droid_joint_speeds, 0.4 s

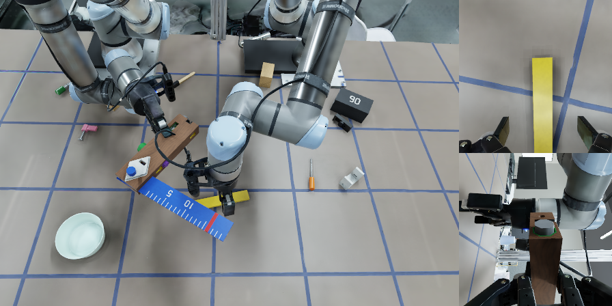R joints 85 -50 140 -272 -52 -91, 507 -120 224, 84 54 1, -3 2 100, 31. L joints -110 -126 -88 -56 90 59, 589 18 49, 1 0 -100, -98 -21 -1, 88. Camera 891 -2 803, -51 5 -86, 1 100 5

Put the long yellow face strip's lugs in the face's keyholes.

[0.00, 0.00, 0.00, 0.00, 0.00, 0.00, 1.00, 0.00, 0.00, 0.00, 0.00, 0.00, 0.01, 0.00]
